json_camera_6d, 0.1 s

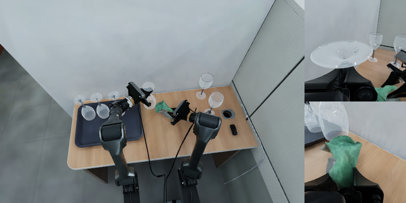R 116 61 1136, -69 -19 70, 60 -69 41, 27. L -11 -64 1046, 77 -44 47, 63 64 -43, 7. Camera 1047, -3 -54 -84
{"right": {"position": [0.116, 0.061, 1.136], "rotation": [-0.404, -0.702, -0.587, 0.604, -0.686, 0.406], "gripper": 0.027}, "left": {"position": [-0.011, -0.064, 1.046], "rotation": [0.112, -0.628, -0.770, 0.633, 0.643, -0.432], "gripper": 0.007}}

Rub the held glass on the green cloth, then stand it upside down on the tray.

{"right": {"position": [0.106, 0.061, 1.127], "rotation": [-0.365, -0.680, -0.637, 0.543, -0.711, 0.448], "gripper": 0.000}, "left": {"position": [-0.011, -0.064, 1.046], "rotation": [0.111, -0.629, -0.769, 0.633, 0.642, -0.434], "gripper": 0.000}}
